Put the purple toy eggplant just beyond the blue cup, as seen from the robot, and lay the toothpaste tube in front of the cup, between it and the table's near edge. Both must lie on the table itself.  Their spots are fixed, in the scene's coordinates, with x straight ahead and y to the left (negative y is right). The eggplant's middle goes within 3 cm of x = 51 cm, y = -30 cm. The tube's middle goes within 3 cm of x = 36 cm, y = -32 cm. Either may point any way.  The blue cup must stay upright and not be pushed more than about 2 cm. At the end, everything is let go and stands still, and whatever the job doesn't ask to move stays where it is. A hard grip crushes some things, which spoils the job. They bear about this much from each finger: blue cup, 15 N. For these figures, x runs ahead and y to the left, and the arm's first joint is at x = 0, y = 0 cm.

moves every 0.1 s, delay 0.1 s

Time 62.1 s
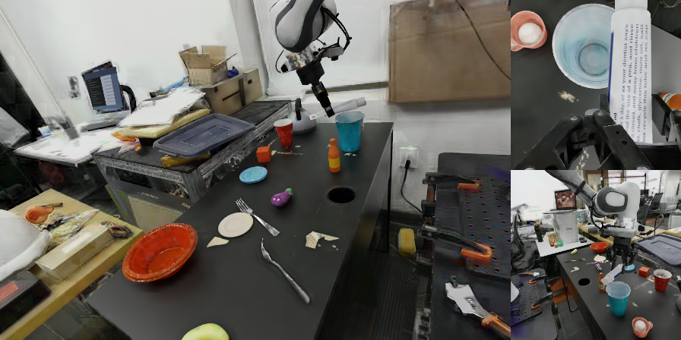C528 R549574457533594498497499400044e587449375

R524494473501471503490
R524494474501471503490
R524493475501471503490
R525493475501472503490
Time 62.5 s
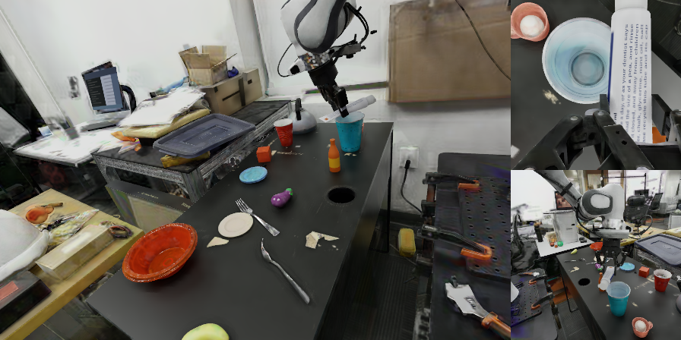C528 R556575450533594507525498403044e593443368

R525493476501472503490
R524493477501471504490
R524493477501471504490
R524495478501471504490
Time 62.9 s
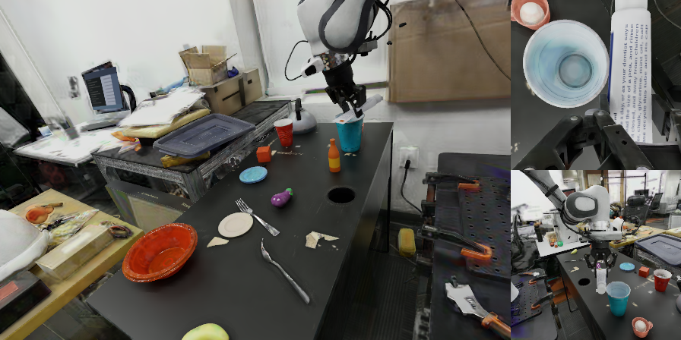C528 R563575444529595514552497414044e600439362

R525497479502471504490
R523502481502471504490
R522507483502472504490
R518518488501475503490
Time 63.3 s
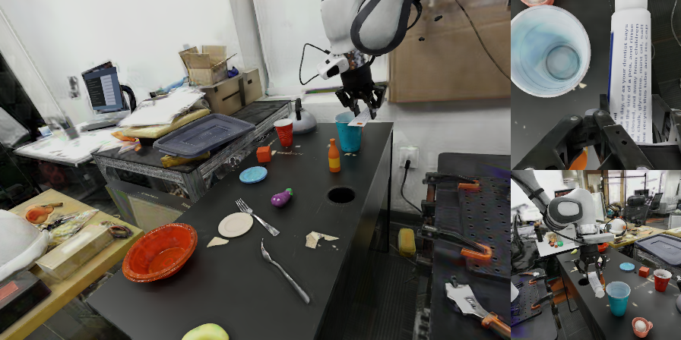C528 R570578439523595521574497433044e606437357

R514529492501478503490
R509528497501483503490
R503535503501490503490
R498540509501495503490
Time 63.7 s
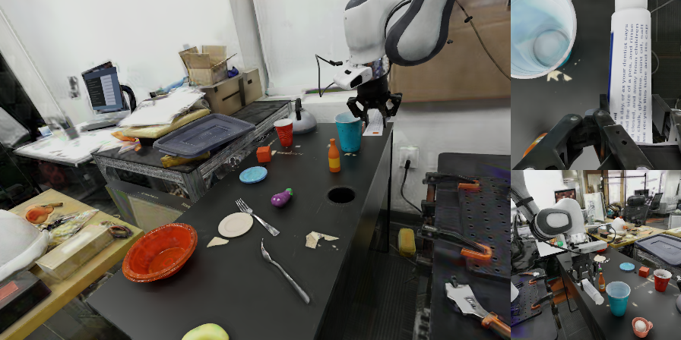C528 R575585436519595526586497449044e606437359

R494547513501499503490
R492540514501501503490
R491539518501502503490
R490536520501502504490
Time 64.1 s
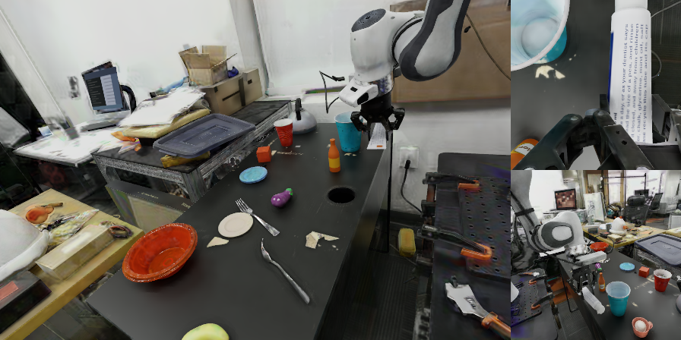C528 R576597436518595526588496452044e601441368

R490533520501502504490
R490530519501503504490
R490525516501503503490
R489521515501502503490
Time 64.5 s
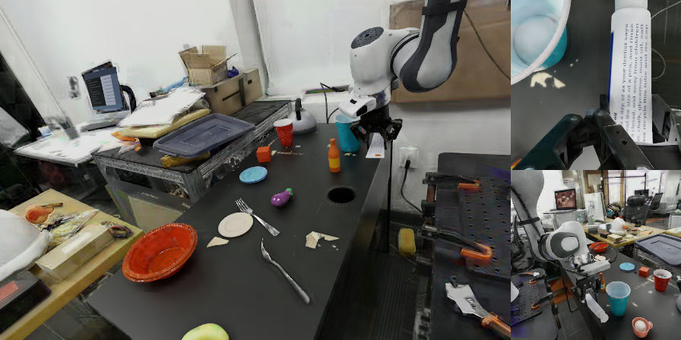C528 R576605439518595525587497451044e596447376

R488516513502502503490
R489513513502502503490
R489512512502502503490
R490511511501502504490
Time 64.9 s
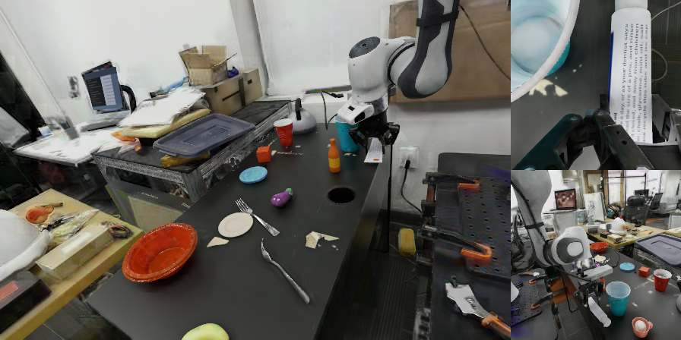C528 R576609441518595526587496451044e593450380

R490512511501502504490
R491510510501502504490
R491508508501502503490
R491505507501502503490
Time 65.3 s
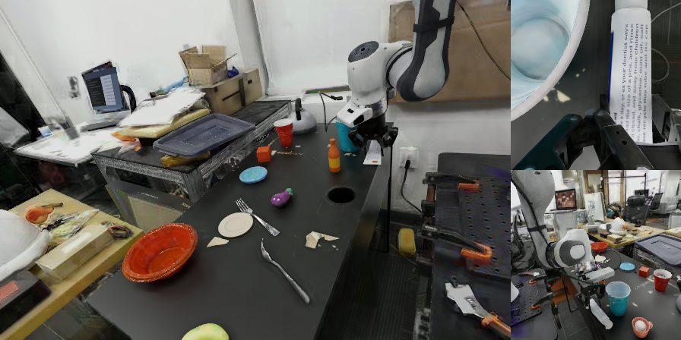C528 R576611443518595526587497451044e592452382

R490503506502502503490
R490502505502502504490
R491502505502502504490
R493502504501501503490
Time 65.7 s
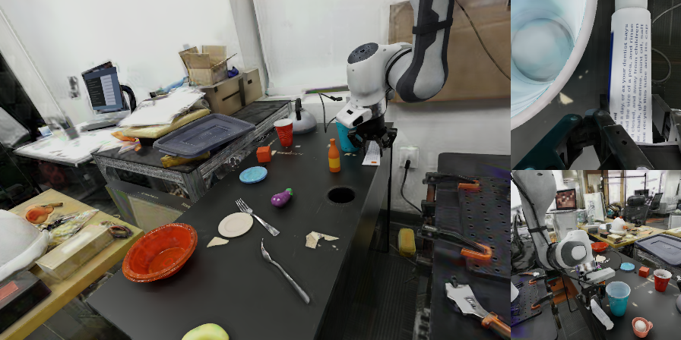C528 R574611444517595526587499451044e591453383

R496502503
R498501502
R499501500
hold
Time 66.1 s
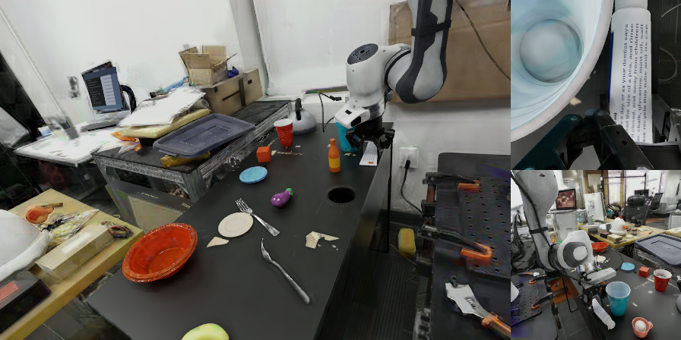C528 R573612444515595527587500450044e591453384

hold
hold
hold
R500499500500500500526
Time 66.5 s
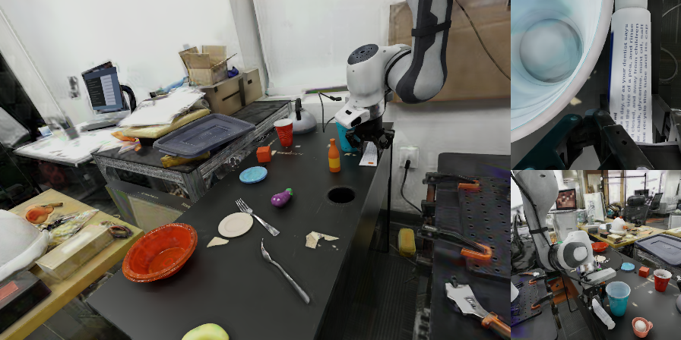C528 R573612444515595527587500450044e590453384

R500499500500500500526
R500499500500500500526
R500499499500500500519
R500499499500500500509
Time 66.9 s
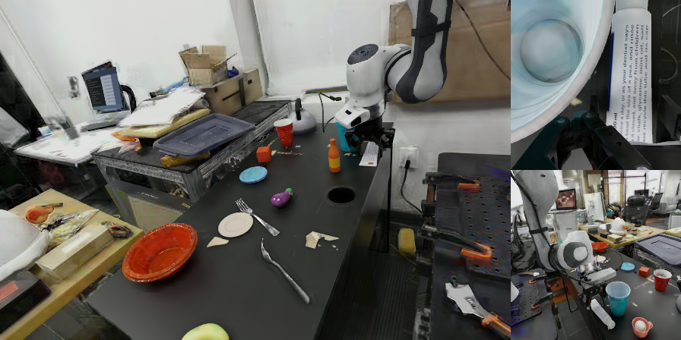C528 R573612444515595527587500450069e591453384

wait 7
R498483493
R495468487
R492447478
R491430470500501498500
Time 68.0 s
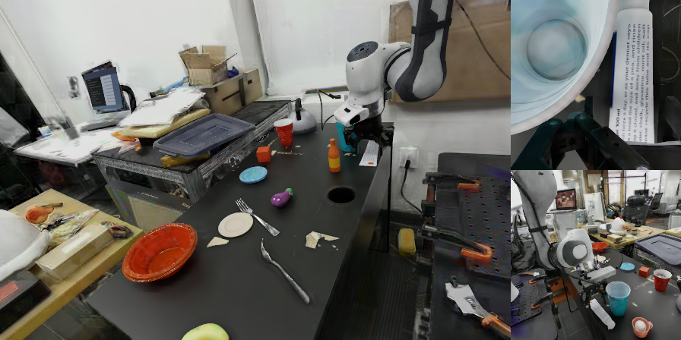C528 R571608444514595527586502449069e593450379

R487422462500502497500
R485420456501502497500
R481436456500502497500
R477454458500502497500
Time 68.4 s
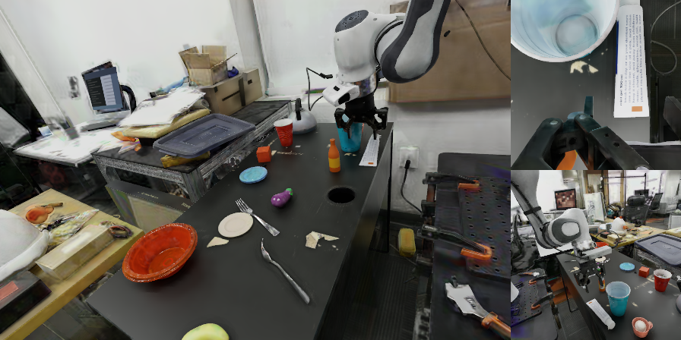C528 R563587436516594529584503447069e601440364

R474469462500502497500
R481483471499501497500
R477493475499503497500
R473500477499504497500
